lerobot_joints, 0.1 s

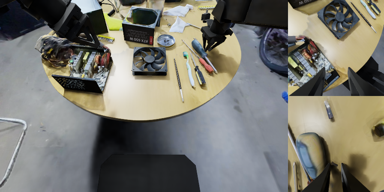R joints -84 31 108 -61 -101 -14 68, 683 -253 17, 1 0 -100, 26 -97 0, 20. L joints 77 -56 -73 114 97 13 -69, 522 169 178, 17 -45 -88, -68 -69 23, 39. Torso joints 120. Base. Camera 219 25 407, 50 0 -87, 0 -100 0
{"right_j1.pos": -84.1, "right_j2.pos": 31.4, "right_j3.pos": 108.1, "right_j4.pos": -61.5, "right_j5.pos": -101.3, "right_j6.pos": -13.8, "right_j7.pos": 68.0, "right_grip.pos": 20, "left_j1.pos": 76.5, "left_j2.pos": -55.9, "left_j3.pos": -73.2, "left_j4.pos": 113.7, "left_j5.pos": 97.0, "left_j6.pos": 13.2, "left_j7.pos": -69.4, "left_grip.pos": 39, "t1.pos": 120.0, "forward.pos": 0.0, "left.pos": 0.0, "turn_left.pos": 0.0}

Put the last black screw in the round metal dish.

{"right_j1.pos": -83.8, "right_j2.pos": 31.2, "right_j3.pos": 108.1, "right_j4.pos": -61.2, "right_j5.pos": -101.3, "right_j6.pos": -13.7, "right_j7.pos": 67.8, "right_grip.pos": 21, "left_j1.pos": 76.5, "left_j2.pos": -55.9, "left_j3.pos": -73.2, "left_j4.pos": 113.7, "left_j5.pos": 97.0, "left_j6.pos": 13.2, "left_j7.pos": -69.4, "left_grip.pos": 40, "t1.pos": 120.0, "forward.pos": 0.0, "left.pos": 0.0, "turn_left.pos": 0.0}
